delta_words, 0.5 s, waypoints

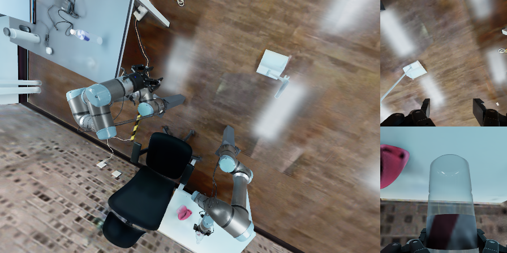R -168 967 -1197, -25 38 -89, 96 0 -27, 68. L -359 719 43, 32 90 29, -67 0 74, 65. Camera 1954, -24 93 -27, 97 25 0

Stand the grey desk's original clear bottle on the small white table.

R left 1 down 26 near 1 tipaway 0 close 40 L right 0 open 1
